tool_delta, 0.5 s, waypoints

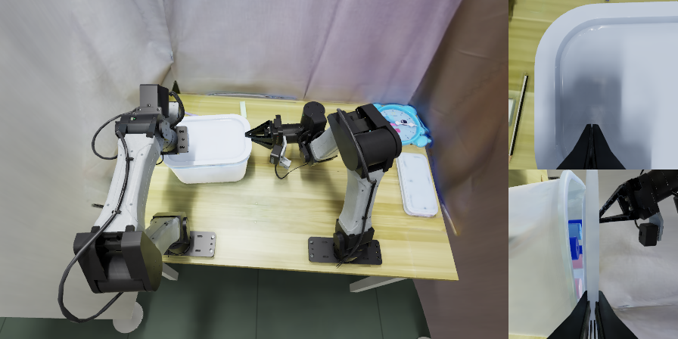R -2 686 470, -100 1 -7, -2 -100 6, 6. L -205 667 428, -1 90 44, 100 -1 5, 2. Camera 833, 1 88 47, 100 -2 0

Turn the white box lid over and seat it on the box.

R501499499500500496494 L478500516501500500499
